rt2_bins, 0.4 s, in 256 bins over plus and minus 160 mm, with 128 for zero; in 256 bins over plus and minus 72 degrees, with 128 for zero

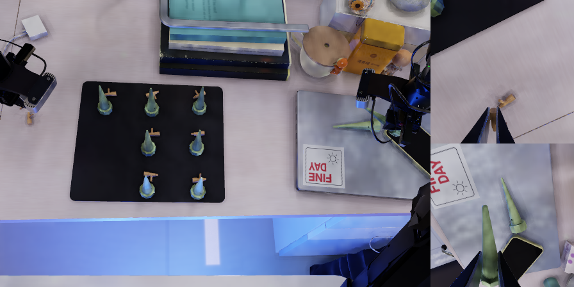R 356 -417 127, -1 4 -100, 94 -33 -2, 16. L 406 282 42, -13 -28 -95, -91 41 0, 7. Camera 1 4 849, 38 -11 -92, -1 -99 11

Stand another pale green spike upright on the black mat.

0 128 128 128 128 128 128 253 128 128 128 128 128 128 255
